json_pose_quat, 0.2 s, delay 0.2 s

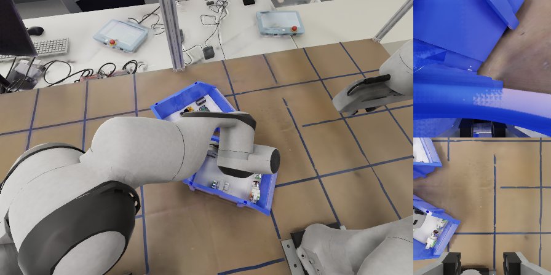R 325 -423 396, 0 -1 -100, -1 -100 1, 37. L 400 -74 77, 46 51 -73, -30 -68 -67, 16. Camera 152 9 799, 40 -9 -91, -21 -98 0
{"right": {"position": [0.325, -0.423, 0.396], "rotation": [0.005, 1.000, -0.004, -0.002], "gripper": 0.037}, "left": {"position": [0.400, -0.074, 0.077], "rotation": [0.326, -0.900, 0.229, -0.175], "gripper": 0.016}}

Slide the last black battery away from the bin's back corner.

{"left": {"position": [0.387, -0.069, 0.068], "rotation": [0.318, -0.924, 0.139, -0.161], "gripper": 0.019}}
